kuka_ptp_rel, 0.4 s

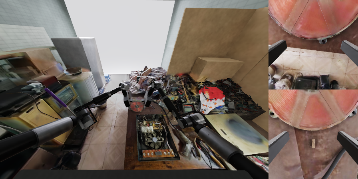R joints 158 -96 -107 -33 25 95 -70, 725 -119 28, 3 21 -98, 100 -7 1, 73. L joints -145 -103 144 -44 -44 81 39, 721 52 30, 2 -21 -98, -99 -12 0, 81. Torso joints 550. Base. Camera 137 1 691, 81 0 -59, 0 -100 1

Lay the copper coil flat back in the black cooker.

R: PTP_REL {A1 -0.50, A2 -0.47, A3 1.42, A4 1.05, A5 -2.10, A6 -1.11, A7 -0.94}
R: GRIP(72.8)
L: PTP_REL {A1 0.40, A2 -0.27, A3 0.09, A4 1.18, A5 0.22, A6 -0.99, A7 0.52}
L: GRIP(79.9)
